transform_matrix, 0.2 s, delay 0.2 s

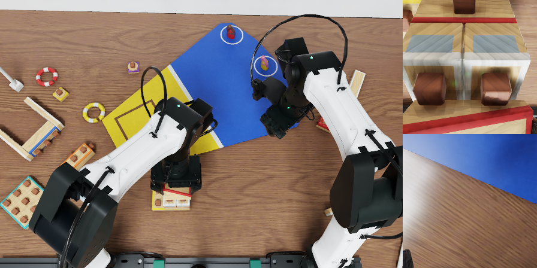R 344 -183 113, -3 0 -100, 68 -74 -2, 79. L 175 72 105, -37 -2 -93, 3 -100 1, 63. Camera 15 40 893, 36 -3 -93, 0 -100 3
right matrix: 0.737 0.676 -0.027 0.344 0.676 -0.737 -0.001 -0.183 -0.021 -0.018 -1.000 0.113; gripper: 0.079
left matrix: 0.929 0.026 -0.369 0.175 0.022 -1.000 -0.015 0.072 -0.369 0.006 -0.929 0.105; gripper: 0.063

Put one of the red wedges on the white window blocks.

right matrix: 0.736 0.676 -0.028 0.344 0.676 -0.737 -0.003 -0.183 -0.022 -0.017 -1.000 0.113; gripper: 0.080
left matrix: 0.969 0.019 -0.247 0.178 0.015 -1.000 -0.020 0.073 -0.248 0.015 -0.969 0.144; gripper: 0.022
